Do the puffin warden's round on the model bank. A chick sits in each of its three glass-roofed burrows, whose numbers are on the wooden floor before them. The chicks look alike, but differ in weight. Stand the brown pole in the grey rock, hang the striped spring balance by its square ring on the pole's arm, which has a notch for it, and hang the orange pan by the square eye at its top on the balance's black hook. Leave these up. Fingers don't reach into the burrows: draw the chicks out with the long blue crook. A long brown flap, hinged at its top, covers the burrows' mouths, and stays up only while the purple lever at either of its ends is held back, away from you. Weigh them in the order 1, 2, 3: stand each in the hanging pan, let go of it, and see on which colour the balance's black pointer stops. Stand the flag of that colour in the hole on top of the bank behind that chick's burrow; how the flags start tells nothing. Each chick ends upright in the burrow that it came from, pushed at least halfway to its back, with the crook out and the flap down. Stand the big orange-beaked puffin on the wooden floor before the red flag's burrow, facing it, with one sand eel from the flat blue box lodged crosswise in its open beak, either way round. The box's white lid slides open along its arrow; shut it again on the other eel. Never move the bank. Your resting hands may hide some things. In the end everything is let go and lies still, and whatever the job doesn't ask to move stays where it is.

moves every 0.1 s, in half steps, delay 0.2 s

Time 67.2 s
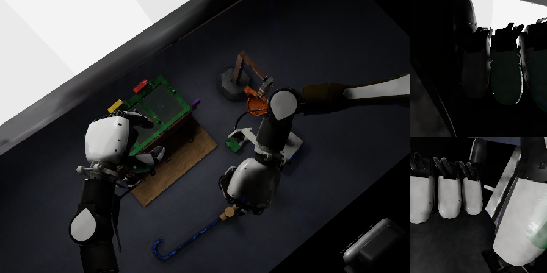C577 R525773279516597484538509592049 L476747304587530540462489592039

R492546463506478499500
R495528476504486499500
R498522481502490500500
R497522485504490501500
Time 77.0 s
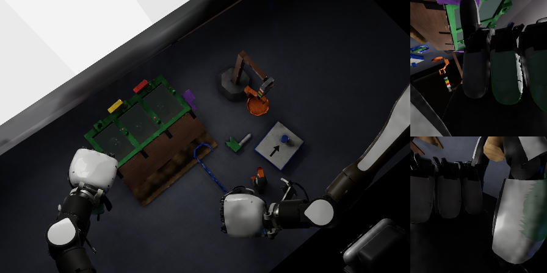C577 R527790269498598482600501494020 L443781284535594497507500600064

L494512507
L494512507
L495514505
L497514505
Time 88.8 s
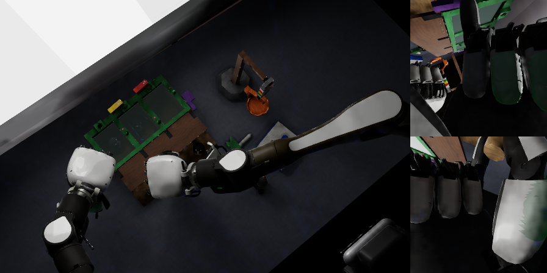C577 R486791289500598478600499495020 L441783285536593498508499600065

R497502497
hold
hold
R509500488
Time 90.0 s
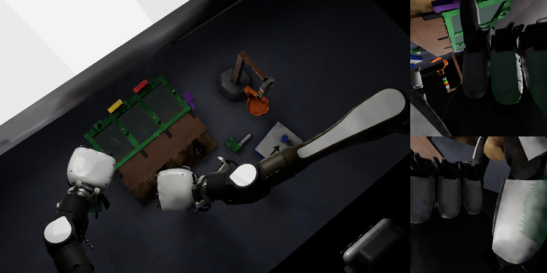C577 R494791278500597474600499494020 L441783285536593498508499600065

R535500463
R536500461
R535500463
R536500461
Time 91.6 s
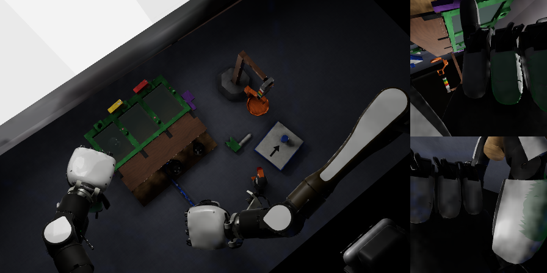C577 R507792263501597474600498496020 L441783285536593498508499600065

R481496522
R490498510
R495498503
R484498488
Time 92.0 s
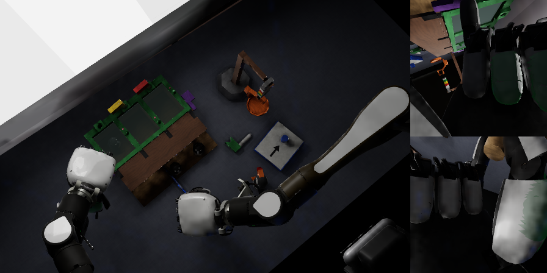C577 R503791268500597475600498494020 L441783285536593498508499600065

R472498477
R461496464
R458494458
R471494467
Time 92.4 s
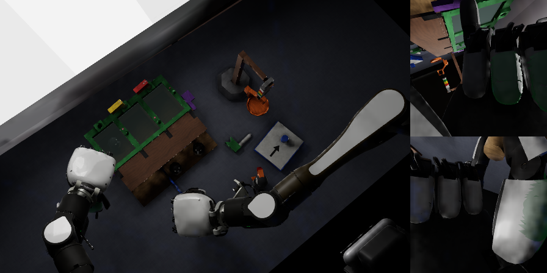C577 R499792266500597475600498494020 L441783285536593498508499600065

R476496472502500500490
R477500476504500501490
R478500481505500503490
R481498477
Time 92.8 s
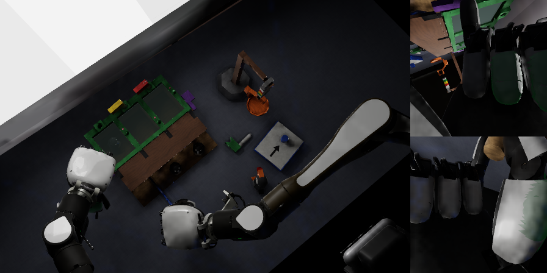C577 R494791261500597476600498494020 L441783285536593498508499600065

R489498483
R491500488503500503490
R490500491505500505490
R488500491505500505490
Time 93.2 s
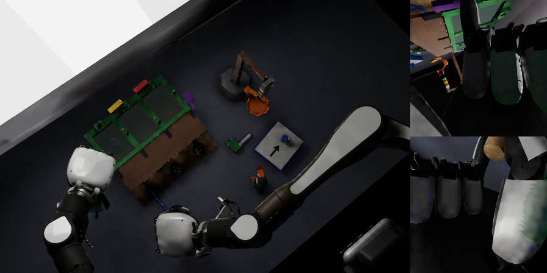C577 R492791257499598478600500495020 L441783285536593498508499600065

R489502485505500505490
R491502486
R496502491
R499500496
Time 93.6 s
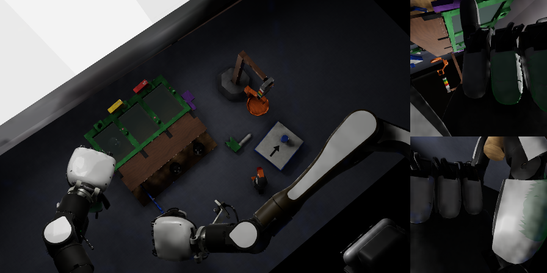C577 R490791256495598481600504494020 L441783285536593498508499600065

hold
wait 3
R488492516502498500490
R477484530
R466478540503498503490
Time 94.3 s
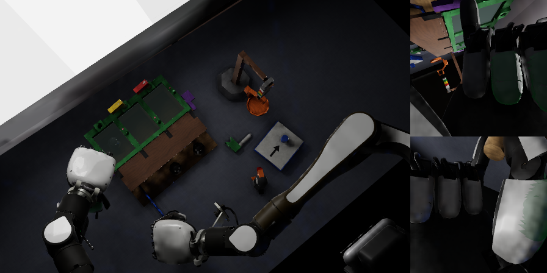C577 R490792256496598482600503495020 L441783285536593498508499600065

R462478549505500505490
R463484547
R461488544
R461492544
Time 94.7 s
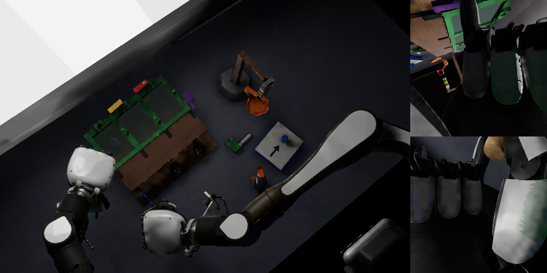C577 R483788263494599484600506497020 L441783285536593498508499600065

R459496546
R462498539
R465498535
R474498525
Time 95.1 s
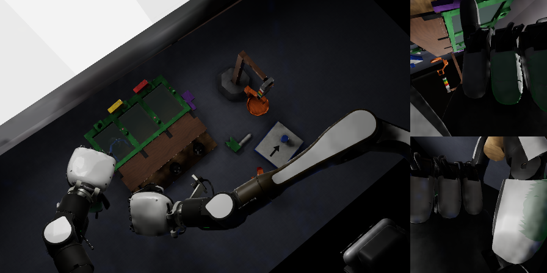C577 R476787272494599485600505496020 L441783285536593498508499600065

R480498516
R488498506
R494498499
R497504497494500499490
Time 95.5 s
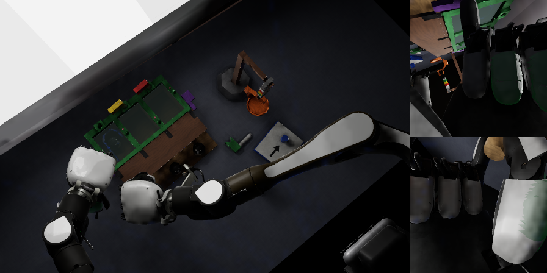C577 R472787277494599485600505496020 L441783285536593498508499600065

R497508497493500494490
R498514502490500491490
R496516499488500491490
R494512499489500493490
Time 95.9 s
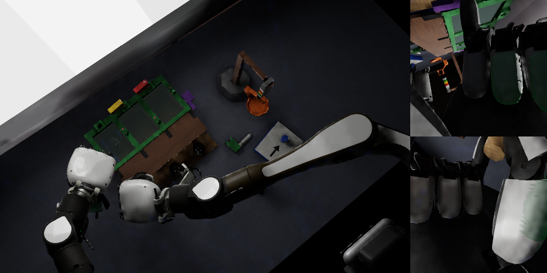C577 R472789277498598482600502496020 L441783285536593498508499600065

R494508499491502496490
R495504497492502498490
R497502497
hold
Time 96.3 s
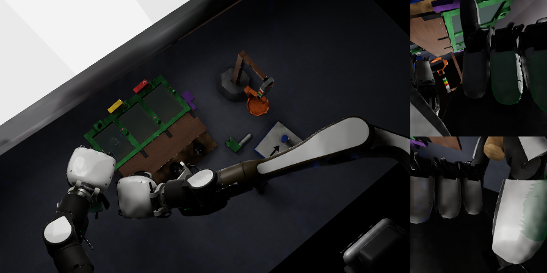C577 R472791277501597476600498495020 L441783285536593498508499600065

hold
R509500488
R519502480
R527502471
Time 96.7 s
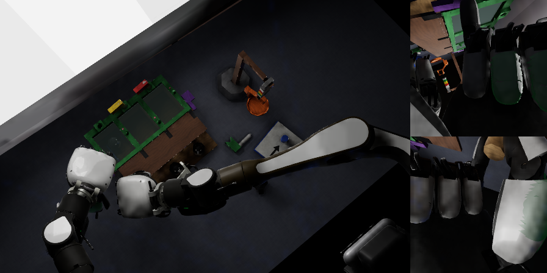C577 R472791276501597475600498494020 L441783285536593498508499600065

R532502466
R536502461
R538502461
R538502461
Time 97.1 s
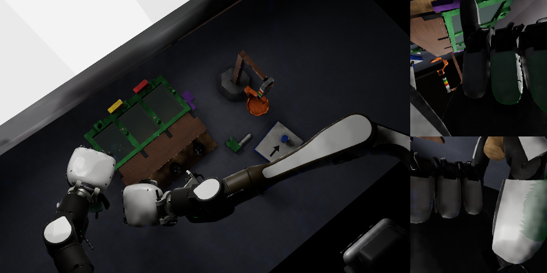C577 R476791270500597475600498495020 L441783285536593498508499600065

R535502463
R535502463
R536500461
R536500459
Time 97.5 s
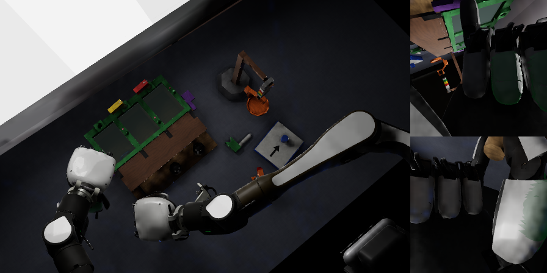C577 R482791263500597475600498495020 L441783285536593498508499600065

R536502459
R536502459
R536502461
R525500473
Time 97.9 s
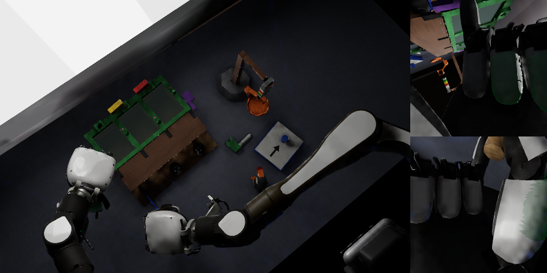C577 R489791256500597475600498495020 L441783285536593498508499600065

R520500476
R519500478
R520502476
R517502481
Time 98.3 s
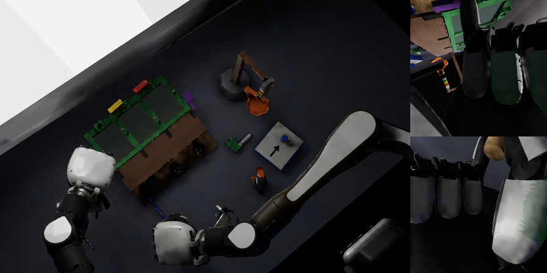C577 R492791252500597475600498495020 L441783285536593498508499600065

R514502483
R512500482
R512500482
R509502488
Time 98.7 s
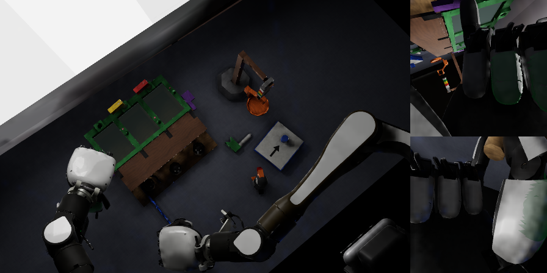C577 R495791250500597476600498495020 L441783285536593498508499600065

R506502491
R500502500
R497500505
R497500505
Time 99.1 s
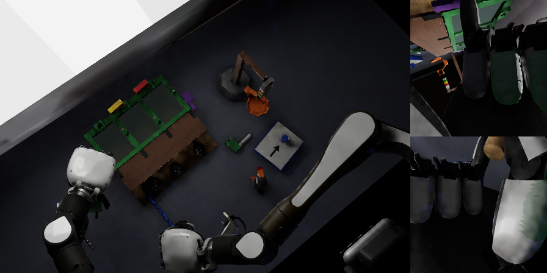C577 R495791249501597476600498495020 L441783285536593498508499600065

hold
hold
hold
hold
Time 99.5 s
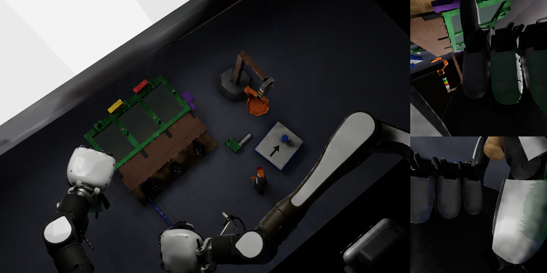C577 R495791249501597475600498496020 L441783285536593498508499600065

L502490492
L506478485499498504500
L512472476
L519470471
L522478466
L524484465
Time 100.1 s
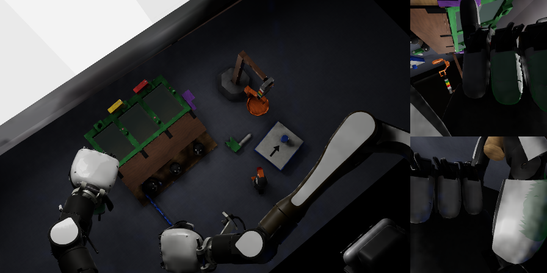C577 R495791249501597475600498496020 L444781282533594497507500600065

L524490465
L522494466
L517496471
L511496478
